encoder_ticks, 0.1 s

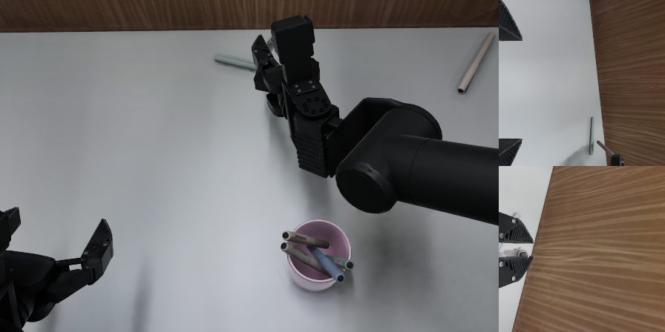R joints -77 -26 113 -79 -97 -12 -37, 668 -28 143, 86 26 -45, 29 -96 1, 17. L joints 22 18 17 -160 47 80 21, 373 235 204, 80 -9 -60, -13 -99 -2, 108. Camera 167 -25 872, 37 4 -93, 1 -100 -4
1171,1755,3331,1147,947,1911,1631,17,2299,2249,2243,228,2580,2956,2283,108

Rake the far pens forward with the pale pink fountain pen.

1189,1770,3332,1181,947,1903,1646,0,2299,2249,2243,228,2580,2956,2283,108
